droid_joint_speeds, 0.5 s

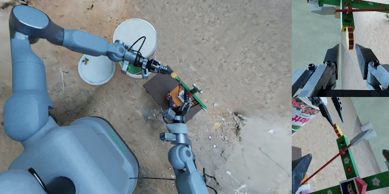R joints 2 28 -67 123 9 -14 13, 475 -1 478, 67 70 -26, 52 -19 84, 100. L joints -19 -26 94 -96 18 -21 -35, 523 105 452, 51 -85 -9, -17 0 -99, 24. Camera 274 3 1205, 9 11 -99, 77 -64 0

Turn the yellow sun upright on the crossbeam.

[0.00, 0.00, 0.00, 0.00, 0.00, 0.00, 0.00, 0.00, 0.03, -0.09, -0.02, 0.04, -0.05, 0.03, -0.01, 0.81]
